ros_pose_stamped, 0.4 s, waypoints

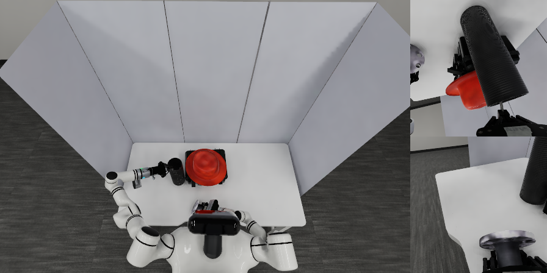R 263 69 40, 26 70 -66, 94 -35 0, 43. L 433 240 274, 42 -80 -43, 91 34 25, 3. Camera -91 26 1430, 54 1 -84, 3 -100 0
right_pose: {position: {x: 0.2627, y: 0.0686, z: 0.0400}, orientation: {x: -0.749, y: -0.521, z: -0.337, w: 0.232}}
right_gripper: {position: 0.0432}
left_pose: {position: {x: 0.4329, y: 0.2396, z: 0.2742}, orientation: {x: 0.536, y: 0.653, z: -0.211, w: 0.492}}
left_gripper: {position: 0.0031}

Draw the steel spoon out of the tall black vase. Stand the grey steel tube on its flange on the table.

right_pose: {position: {x: 0.2636, y: 0.0638, z: 0.0482}, orientation: {x: -0.751, y: -0.520, z: -0.337, w: 0.229}}
right_gripper: {position: 0.0000}
left_pose: {position: {x: 0.4321, y: 0.2417, z: 0.2851}, orientation: {x: 0.537, y: 0.654, z: -0.211, w: 0.490}}
left_gripper: {position: 0.0000}
